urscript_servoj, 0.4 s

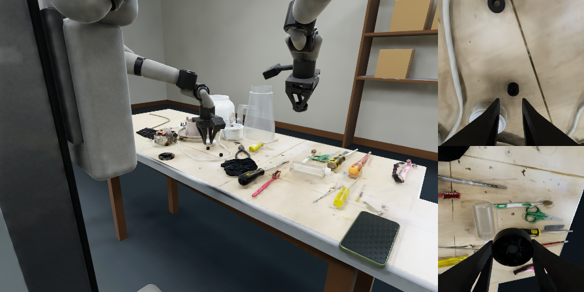R joints -53 65 -59 -115 -10 25 -55, 479 -207 205, 29 12 -95, 94 17 30, 41. L joints -32 41 -59 -104 -39 29 -72, 422 123 32, 1 0 -100, -94 34 -1, 24. Camera -205 -538 337, 68 65 -34, 69 -72 0
servoj([-0.9210, 1.1352, -1.0252, -2.0047, -0.1668, 0.4436, -0.9551]) # right
rq_move(140) # right
servoj([-0.5654, 0.7217, -1.0248, -1.8147, -0.6738, 0.5121, -1.2613]) # left
rq_move(188) # left

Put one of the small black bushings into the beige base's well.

rq_move(169) # right
servoj([-0.5540, 0.7092, -1.0380, -1.8100, -0.6876, 0.5222, -1.2523]) # left
rq_move(187) # left
